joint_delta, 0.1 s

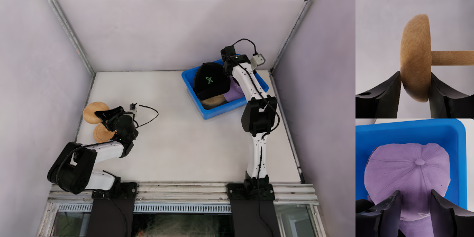R joints 11 129 126 -64 49 70, 520 -315 191, 41 -69 -60, -90 -41 -14, 36. L joints -23 78 20 54 -70 92, 290 369 210, 68 73 -4, -8 2 -100, 35. Camera -177 -7 965, 51 3 -86, 1 -100 -3

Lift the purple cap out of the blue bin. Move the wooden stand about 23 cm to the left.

R528477495520604494464 L558508505544530507465
